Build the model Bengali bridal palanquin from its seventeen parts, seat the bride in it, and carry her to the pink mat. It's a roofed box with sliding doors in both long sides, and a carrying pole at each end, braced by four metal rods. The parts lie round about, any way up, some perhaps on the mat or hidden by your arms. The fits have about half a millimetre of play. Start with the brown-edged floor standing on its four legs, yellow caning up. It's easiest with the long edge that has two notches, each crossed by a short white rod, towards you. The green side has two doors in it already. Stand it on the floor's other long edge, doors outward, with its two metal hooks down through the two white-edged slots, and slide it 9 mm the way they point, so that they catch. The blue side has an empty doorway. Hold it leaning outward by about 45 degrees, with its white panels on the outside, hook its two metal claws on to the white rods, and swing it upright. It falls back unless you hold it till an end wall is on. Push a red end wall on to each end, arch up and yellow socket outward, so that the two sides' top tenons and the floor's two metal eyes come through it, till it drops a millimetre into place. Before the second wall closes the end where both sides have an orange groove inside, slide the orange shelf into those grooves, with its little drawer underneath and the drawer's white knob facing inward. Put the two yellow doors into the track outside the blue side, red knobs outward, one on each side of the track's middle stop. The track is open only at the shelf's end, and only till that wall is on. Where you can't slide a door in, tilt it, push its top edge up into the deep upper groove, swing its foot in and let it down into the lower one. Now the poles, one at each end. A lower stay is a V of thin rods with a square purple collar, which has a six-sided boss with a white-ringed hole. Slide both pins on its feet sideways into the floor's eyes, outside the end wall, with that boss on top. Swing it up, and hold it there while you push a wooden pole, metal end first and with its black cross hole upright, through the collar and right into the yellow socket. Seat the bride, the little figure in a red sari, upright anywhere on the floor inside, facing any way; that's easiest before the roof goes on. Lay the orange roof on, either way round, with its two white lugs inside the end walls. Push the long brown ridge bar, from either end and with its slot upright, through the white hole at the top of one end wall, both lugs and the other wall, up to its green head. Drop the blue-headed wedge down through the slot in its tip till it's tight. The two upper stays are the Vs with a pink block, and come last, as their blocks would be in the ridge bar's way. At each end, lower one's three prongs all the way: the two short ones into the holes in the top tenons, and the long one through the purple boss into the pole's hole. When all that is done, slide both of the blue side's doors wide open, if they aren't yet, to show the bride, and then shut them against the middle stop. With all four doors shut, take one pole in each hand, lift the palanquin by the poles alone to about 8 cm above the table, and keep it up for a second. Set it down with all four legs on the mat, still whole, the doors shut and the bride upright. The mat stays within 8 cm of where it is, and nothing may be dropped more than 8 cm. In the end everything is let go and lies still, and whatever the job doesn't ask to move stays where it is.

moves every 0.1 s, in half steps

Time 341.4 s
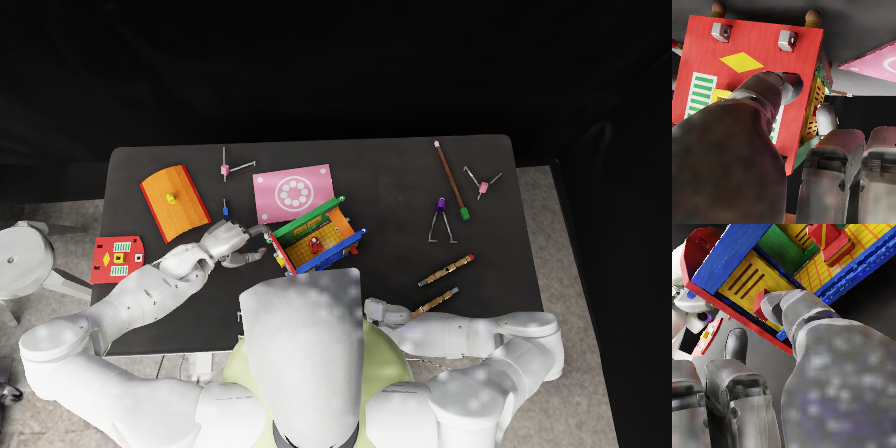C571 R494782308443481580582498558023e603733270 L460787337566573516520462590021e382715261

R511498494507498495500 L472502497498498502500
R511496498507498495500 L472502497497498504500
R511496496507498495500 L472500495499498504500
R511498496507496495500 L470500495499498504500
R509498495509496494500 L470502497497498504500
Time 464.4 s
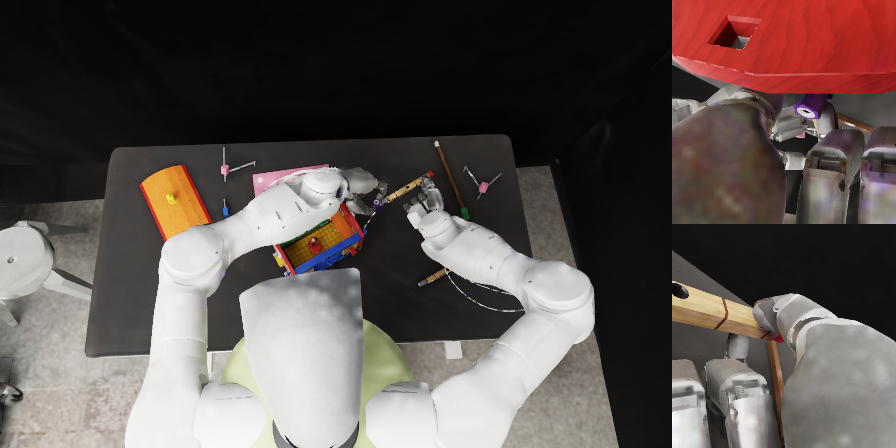C571 R563780381471501596502400501012e605705285 L532777361540591486537498593015e437711302

hold
hold
hold
R498500498
R496500497
R494500497
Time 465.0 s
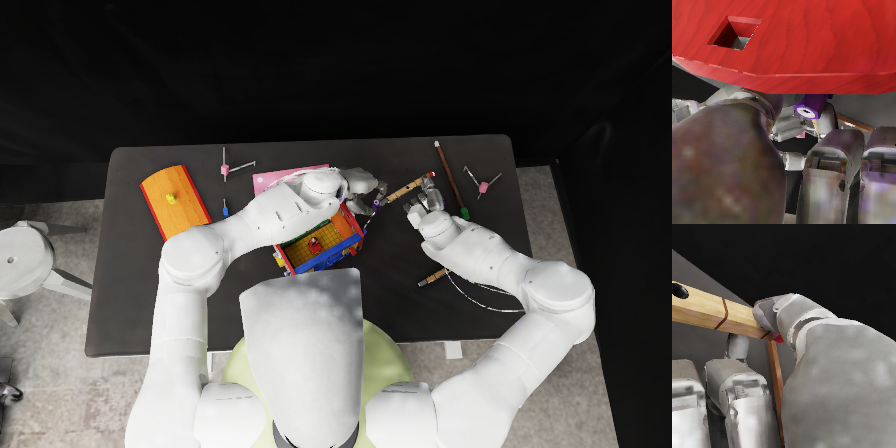C571 R563780380471501596501400501012e605705285 L532777361540591486537498593015e437711302

R492500497
R500500500
hold
hold
hold
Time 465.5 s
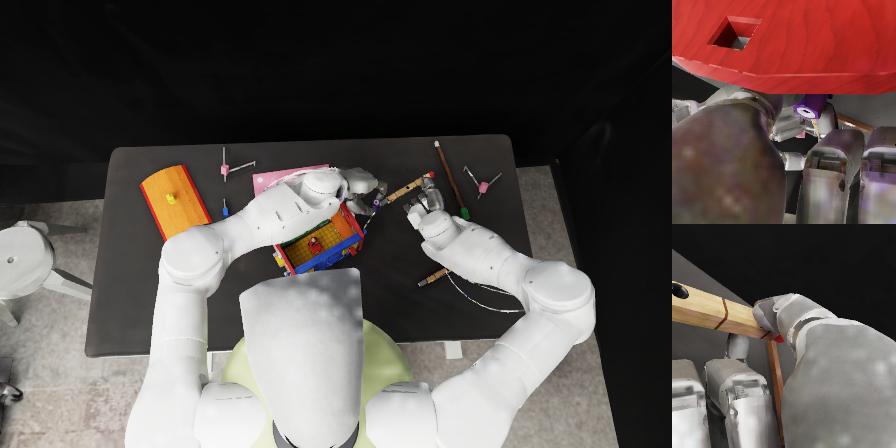C571 R563780380471501596501400502012e605705285 L532777361540591486537498593015e437711302

hold
R496500497
R492500497
R491500496
R489500494
R500500500500500500490
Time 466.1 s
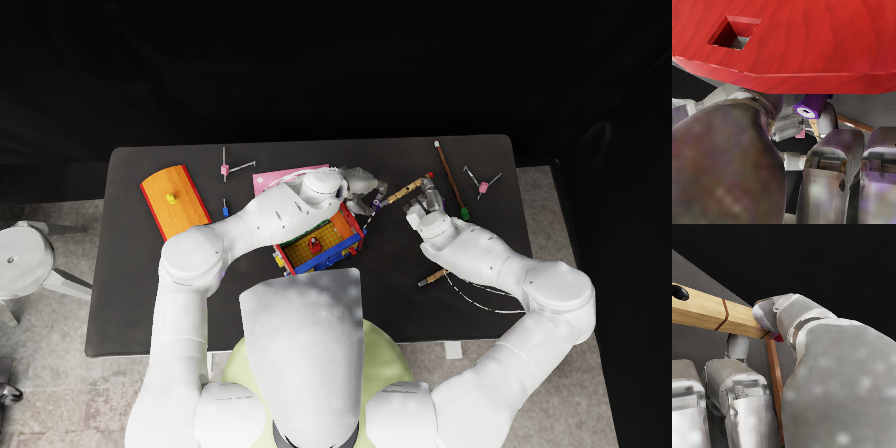C571 R563780380471501596501400501012e605705285 L532777361540591486537499593015e437711302

R500500500
hold
hold
R500500502
R504502503
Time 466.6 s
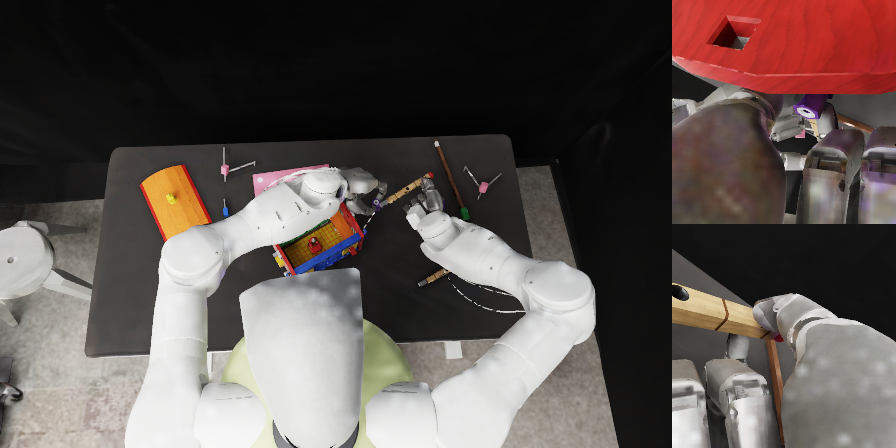C571 R563780380471501596501400501012e605705285 L532777361540591486537498593015e437711302

R504502503
R501502504502504500490
R499504506
R499504504502504500490
hold
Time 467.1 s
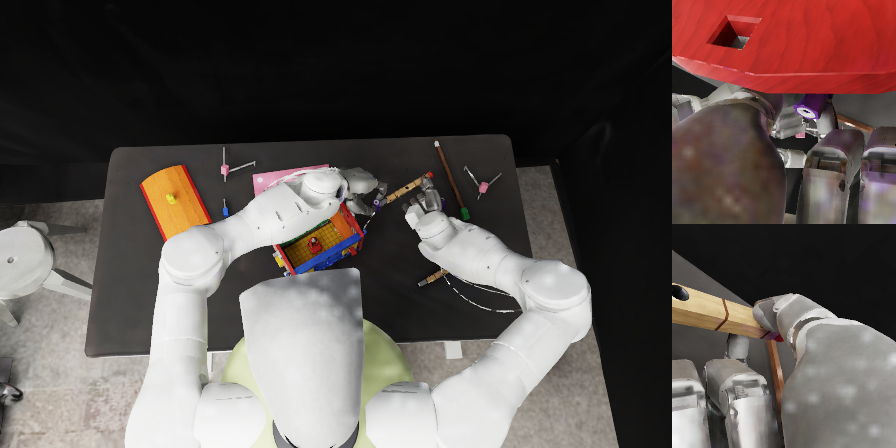C571 R563781380473500596501400500012e604706286 L532777361540591486537498593015e437711302

hold
hold
hold
R498500500
R496500497
R494500497
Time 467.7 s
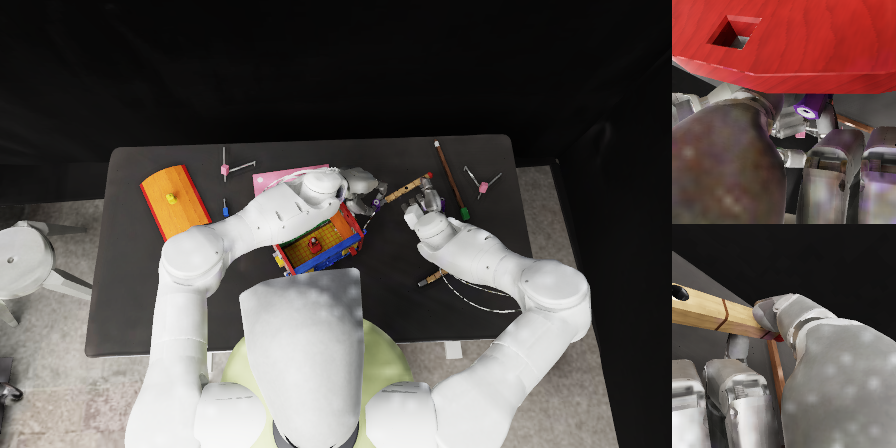C571 R562781380474500596501400500012e604706286 L532777361540591486537498593015e437711302

hold
R496500497
R494500497
R494502497
R494502497
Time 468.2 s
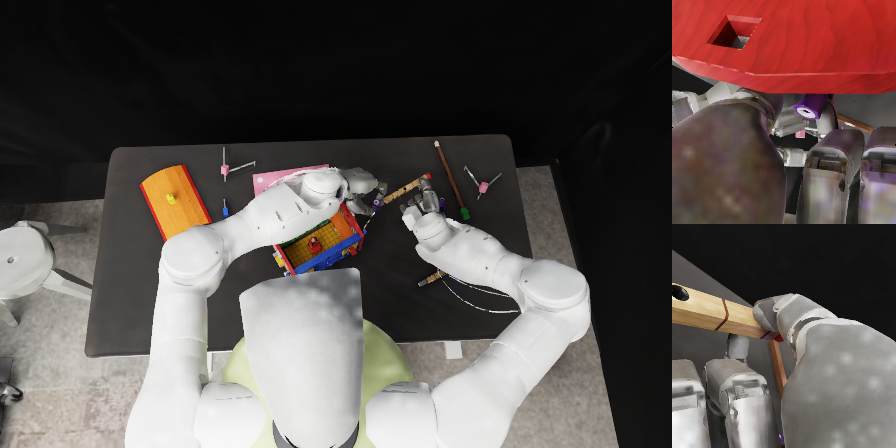C571 R561781380474500597501400500012e604706286 L532777361540591486537498593015e437711302

R494500497
R494500497
R494500497
R494500497
R496500497
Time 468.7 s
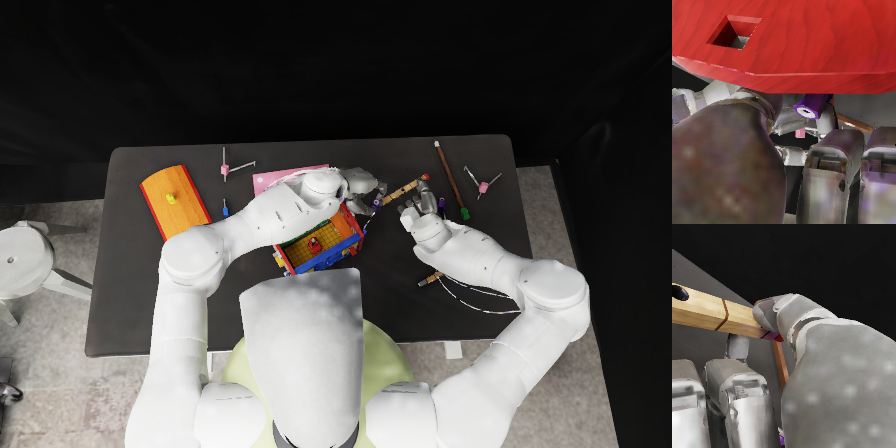C571 R560781379474500597501400500012e604706286 L532777361540591486537498593015e437711302

R494500497
R494500497
R494500497
R492500497
R494500497
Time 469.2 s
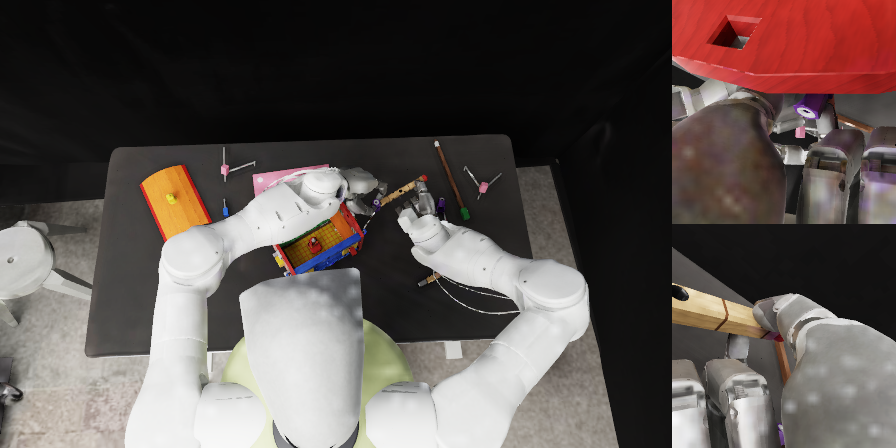C571 R559781378474500597501400500012e604706286 L532777361540591486537498593015e437711302

R496500497
R494500497e503510494
R495500495e503510492
R495500495
R496500497
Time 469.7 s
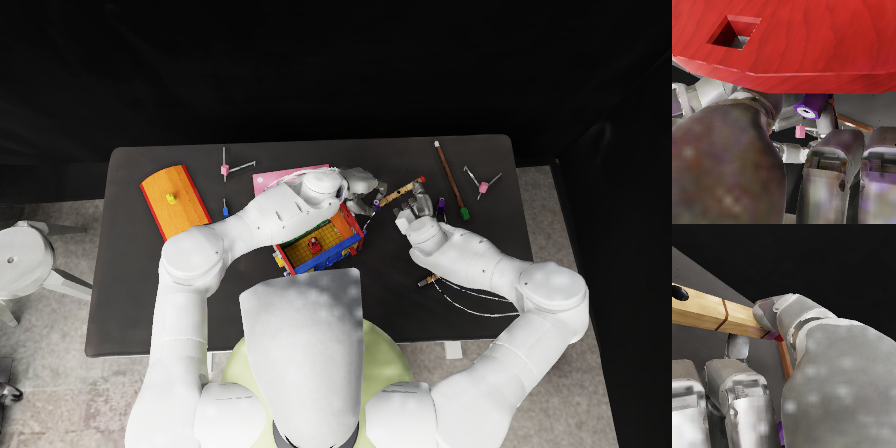C571 R557781377474500597501400500012e604708285 L532777361540591486537498593015e437711302

hold
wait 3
R496500499
R494500497
R493500495
R491500494
